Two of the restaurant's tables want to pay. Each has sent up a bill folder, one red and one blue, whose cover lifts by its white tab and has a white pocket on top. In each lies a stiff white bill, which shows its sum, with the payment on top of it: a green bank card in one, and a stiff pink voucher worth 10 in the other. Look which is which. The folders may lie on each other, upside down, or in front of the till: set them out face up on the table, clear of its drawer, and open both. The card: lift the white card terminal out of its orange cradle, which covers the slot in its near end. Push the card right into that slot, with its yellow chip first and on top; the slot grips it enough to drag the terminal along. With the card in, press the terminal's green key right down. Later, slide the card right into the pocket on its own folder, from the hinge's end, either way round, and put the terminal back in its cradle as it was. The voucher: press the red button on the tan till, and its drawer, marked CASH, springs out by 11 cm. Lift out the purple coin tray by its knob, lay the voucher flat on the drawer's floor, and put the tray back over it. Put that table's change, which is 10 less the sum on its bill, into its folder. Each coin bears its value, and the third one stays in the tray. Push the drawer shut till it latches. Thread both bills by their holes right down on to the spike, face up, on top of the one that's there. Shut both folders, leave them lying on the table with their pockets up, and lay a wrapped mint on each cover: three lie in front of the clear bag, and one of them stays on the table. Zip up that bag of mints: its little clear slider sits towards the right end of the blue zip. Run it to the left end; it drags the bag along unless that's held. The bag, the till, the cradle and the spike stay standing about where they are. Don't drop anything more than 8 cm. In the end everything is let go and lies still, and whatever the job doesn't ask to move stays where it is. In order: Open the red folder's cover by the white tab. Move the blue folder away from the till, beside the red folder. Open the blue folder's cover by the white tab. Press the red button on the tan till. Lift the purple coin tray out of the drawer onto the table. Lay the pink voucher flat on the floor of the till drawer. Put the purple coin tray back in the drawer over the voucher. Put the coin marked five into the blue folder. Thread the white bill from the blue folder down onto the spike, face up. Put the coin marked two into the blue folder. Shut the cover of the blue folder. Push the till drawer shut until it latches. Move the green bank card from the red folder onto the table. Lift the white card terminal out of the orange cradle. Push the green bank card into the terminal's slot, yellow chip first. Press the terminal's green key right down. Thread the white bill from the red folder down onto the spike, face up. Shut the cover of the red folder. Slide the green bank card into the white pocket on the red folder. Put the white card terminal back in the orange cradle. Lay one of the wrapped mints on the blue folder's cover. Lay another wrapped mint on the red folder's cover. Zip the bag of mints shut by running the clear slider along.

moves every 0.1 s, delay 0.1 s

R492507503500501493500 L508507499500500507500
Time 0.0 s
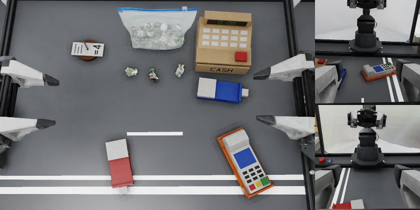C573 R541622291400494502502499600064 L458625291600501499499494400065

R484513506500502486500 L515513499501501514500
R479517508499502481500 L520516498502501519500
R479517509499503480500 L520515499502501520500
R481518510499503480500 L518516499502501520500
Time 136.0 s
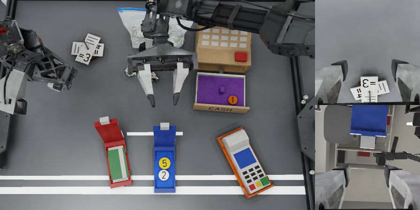C573 R504664300506530405599510510041 L437676316499600500406499534053

R500502492497503497500 L499502498
R500500490497502498500 L498503499
R500499490498502498500 L498503499
R500498489 L498503498
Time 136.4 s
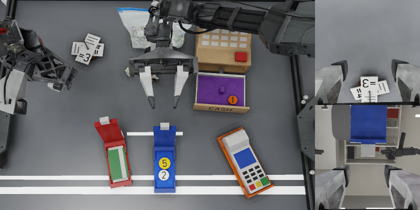C573 R504667299502525403600504503041 L437676316499600500406499534053

R500498487498501499500 L498503499
R500497487498500499500 L498503498
R500495490 L499503498
R500493494 L498503499
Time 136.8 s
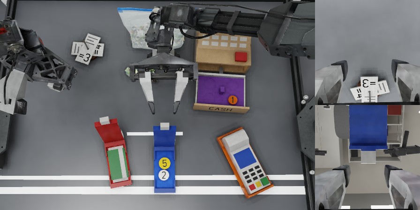C573 R503669296501523403600501502041 L437676316499600500406499534053

R500493495 L498503499
R501493496 L498503499
R501494496 L498503498
R500493496 L499503499
R500493496 L499502499
R500493496 L499502499
R500493496 L499502499
R500493496 L499502499
R501493496 L499502499
R500493496
R500493496 L499502499
R500493496 L499502499
R500493496 L499502499
R500493496
R500492496
R500493496 L499501499
R501493496
R500493495
R500493496
R502493487498499501500
R502494478497499502500
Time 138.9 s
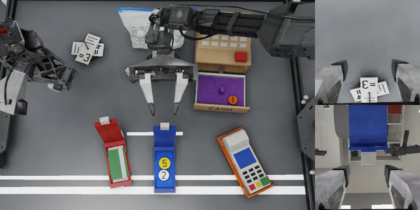C573 R504670296501523403600500502041 L437676316498600500406498534053

R502494474497499502500
R501492476498499503500
R500489485499499503500
R500489492500499503500
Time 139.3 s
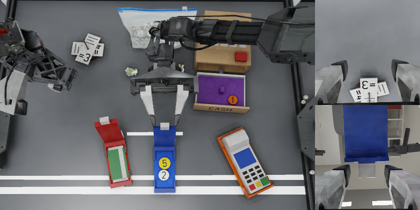C573 R504671290502520402600499502041 L437677316498600500406498534053

R500492498500500502500
R499497500
R500496500499500501460
R500496499499500501460
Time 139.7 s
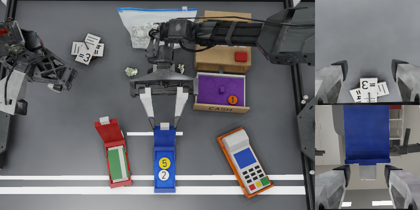C573 R504671288502520402600499502041 L437677316498600500406498534053

R500495499499500501473
R500495499499500501481
R500495499499500501480
R500495499499500501480
R501491489507499502490
R502486479515499503490
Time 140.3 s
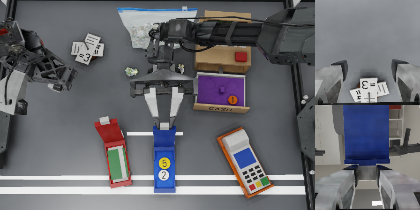C573 R504672288502520402600499502020 L437677316498600500406498534053

R502487472521499503490
R502490470523499503490
R502492471522499503490
R502494472522499502490
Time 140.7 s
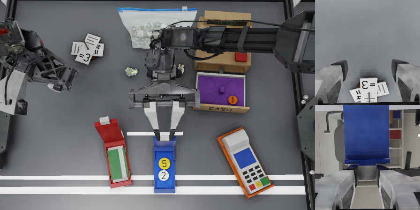C573 R504671282502540408600500502020 L437677316498600500406498534053

R502496472522499502490
R502498473522499503490
R502500473522499503490
R502501474522499503490
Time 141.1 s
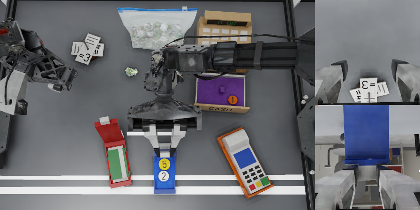C573 R504673272502565424600499502020 L437677316498600500406498534053

R502503475522499502490
R502504476522499502490
R500504477522499503490
R498504478522499504490
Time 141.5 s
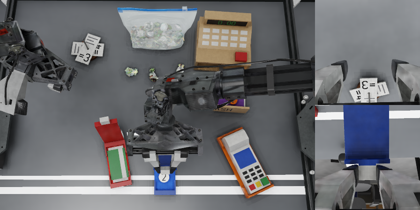C573 R504677264502583444600499501020 L437677316498600500406498534053

R499510480522498503490
R499516481522498502490
R498517483522498502490
R497518484522498502490
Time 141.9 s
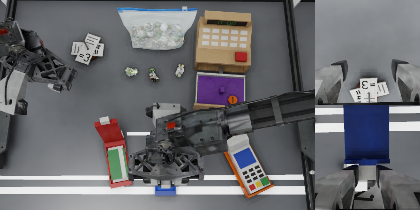C573 R504682258501595468600499501020 L437677316498600500406498534053

R498519486523498502490
R498520487523499501490
R498519489521499501490
R499517492518498501490
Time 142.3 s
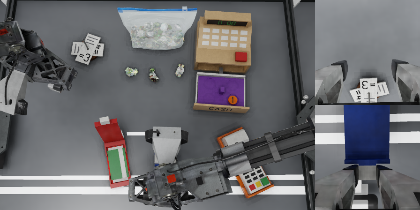C573 R504690253501600495600499500020 L437677316498600500406498534053

R499513494515498501490
R499506496509498501490
R498505497507498501490
R499505498507499501490
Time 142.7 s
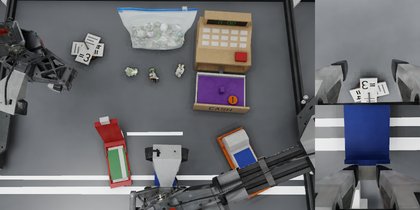C573 R504695251501599511600499501020 L437677316498600500406498534053

R499506497508499501490
R499506498508499501490
R499506499508499501490
R498505499507499501490
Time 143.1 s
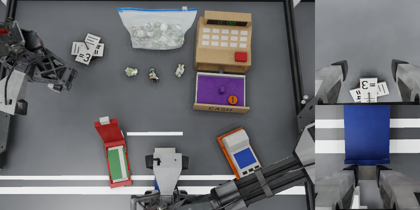C573 R504697251500598518600499501020 L437677316498600500406498534053

R499502500505500500490
R498500500
R498499500
R498497500
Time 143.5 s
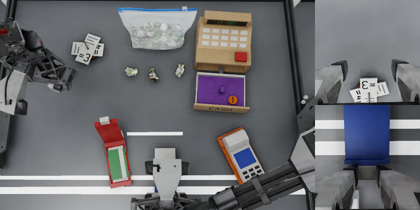C573 R504699251501597524600499501020 L437677316498600500406498534053

R498497500
R498497500
R499498500
R499498500
R498497500
R499497500
R499498500
R499498500
R498498501
R498497500
R499497500
R498498500
R498497500
R499497500
R498497500
R499497500
R499506500508499501490
R500515500516499501490
R500512499513499501490
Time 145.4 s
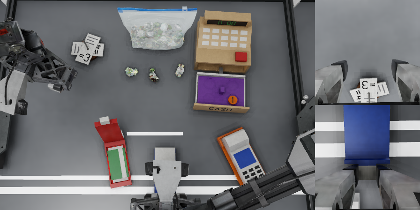C573 R504701251501596529600499500020 L437677316498600500406498534053

R500505499507499500490
R500503500
R500504500
R500504501500500500520
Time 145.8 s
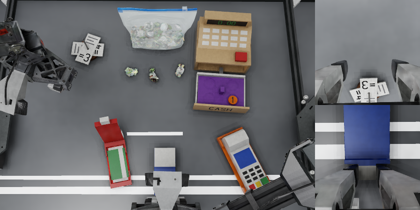C573 R504702251500593537600499501020 L437677316498600500406498534053

R500504500500500500520
R500503501500500500517
R500500501
hold
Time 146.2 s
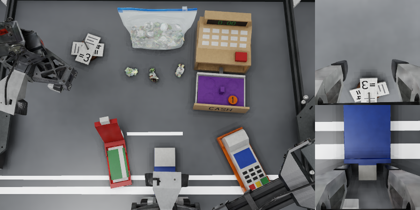C573 R504704251500593537600499501038 L437677316498600500406498534053

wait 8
L506488494501498499500
L512476488503495498500
L518465484504495496500
L516470487504497497500
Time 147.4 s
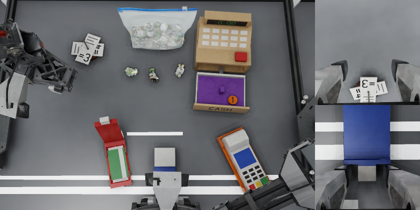C573 R504704251501593537600499501039 L439673313498600501405497530053

R500486495 L519478483504496498500
R499472492499500502500 L524483477504493498500
R497461487498500503500 L528485471505493499500
R496465486498499504500 L523489476504496499500
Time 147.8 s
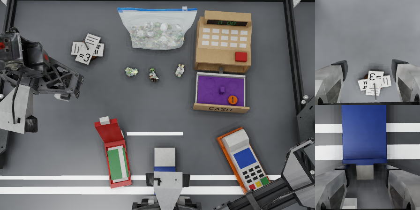C573 R505700251501593538600499500039 L445666306499600506403497522053

R501468496499500502500 L523491476503496499500
R506470505 L525493475504494499500
R508467512500501500500 L529494470504493498500
R508475511 L523495475503496498500
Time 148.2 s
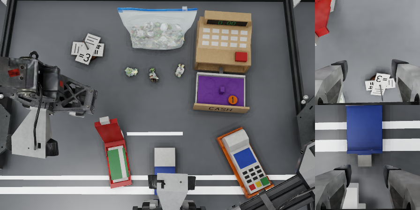C573 R505691249499593537600501500039 L451664299498599510401496515053

R513486521501502499500 L523496476503496498500
R518494529 L525497474504494498500
R522494535501502500500 L529497470504494498500
R516495529 L523497475503496498500
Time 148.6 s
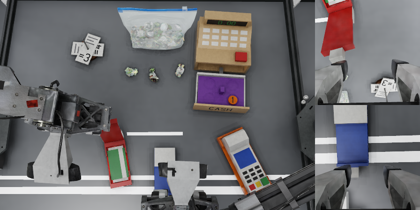C573 R511685255501592538600500499039 L459664290497599514400496508053

R517499528 L523501477503495498500
R520501531501502500500 L524506476504493498500
R523501535 L526509473504492498500
R518502529 L521506477503495498500
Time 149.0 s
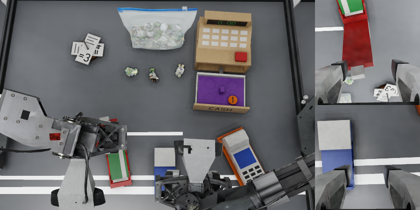C573 R519684266501592539600500497039 L468667280496598519400496498053

R518502528501502499461 L518513483503495497500
R521503530501501499461 L517520486504494497500
R524504535501501499475 L517526484504493497500
R518503528501501499495 L514519486503495497500
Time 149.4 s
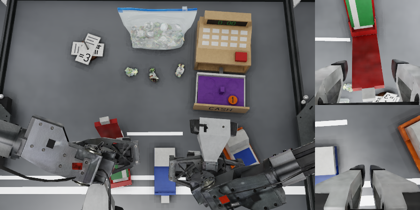C573 R526684276502592540600500495003 L472675274494597524401496490053

R519504528 L512520490503496497500
R521505529501501499500 L510525493503495497500
R524505534 L509531493503494498500
R518504528501501499500 L507523494502496498500
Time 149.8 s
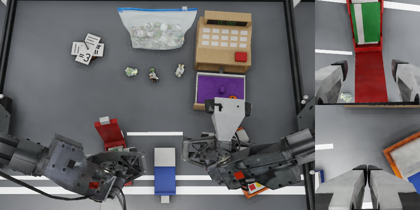C573 R533685286502591541600500494000 L475685271492596528402497483053

R519511526501502498500 L505522499502498498500
R520517527 L504524504501498498500
R522520529502501498500 L503525507501498499500
R515529522502501497500 L501516506
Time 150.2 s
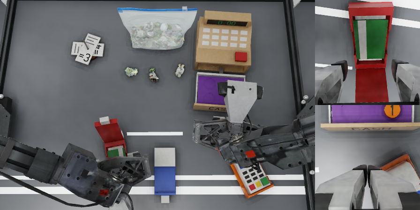C573 R539687295503591541600500492000 L476695270492595529402498480053

R509537514501501497500 L501505505
R507541509501500496500 L502498504
R505527522 L502498503
R505512534500500498500 L503498502
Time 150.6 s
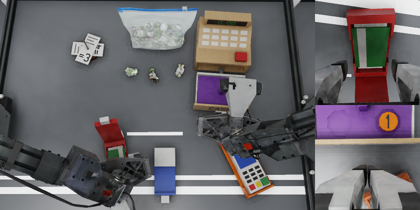C573 R542697300503591542600500492000 L476698270491595530402497480053

R506506543 L503497501
R507505545 L503496502
R505504530 L504495501
R504504531 L504496501
